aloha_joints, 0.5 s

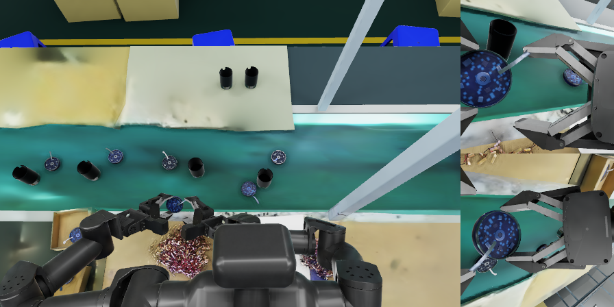R joints -30 -14 87 -105 2 44 -7, 304 218 136, 48 73 -49, 80 -14 58, 78. L joints 39 79 -7 -114 -8 -8 -10, 319 284 134, 49 -55 -68, -80 2 -59, 62. Camera 45 30 1313, 38 2 -92, 1 -100 -2
[0.686, 1.381, -0.118, -1.991, -0.135, -0.147, -0.173, 0.58, -0.528, -0.237, 1.511, -1.841, 0.029, 0.770, -0.117, 0.73]

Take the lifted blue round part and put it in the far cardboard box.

[1.135, 1.265, 0.286, -1.983, 0.052, -0.106, -0.099, 0.42, -0.401, -0.351, 1.395, -1.925, -0.030, 0.739, -0.227, 0.74]
